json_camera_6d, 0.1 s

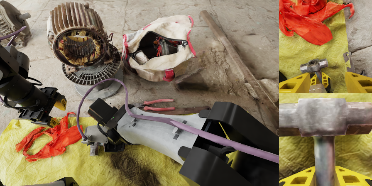R -105 186 536, -32 53 78, -3 -83 55, 19. L -264 71 466, 18 54 82, 19 -84 51, 42. Camera 584, -1 -52 -86
{"right": {"position": [-0.105, 0.186, 0.536], "rotation": [-0.946, -0.154, -0.285, -0.030, -0.834, 0.550], "gripper": 0.019}, "left": {"position": [-0.264, 0.071, 0.466], "rotation": [-0.965, -0.066, 0.255, 0.192, -0.840, 0.508], "gripper": 0.042}}

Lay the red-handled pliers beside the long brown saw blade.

{"right": {"position": [-0.108, 0.183, 0.539], "rotation": [-0.946, -0.151, -0.285, -0.021, -0.852, 0.523], "gripper": 0.000}, "left": {"position": [-0.264, 0.072, 0.465], "rotation": [-0.966, -0.066, 0.251, 0.190, -0.837, 0.512], "gripper": 0.044}}
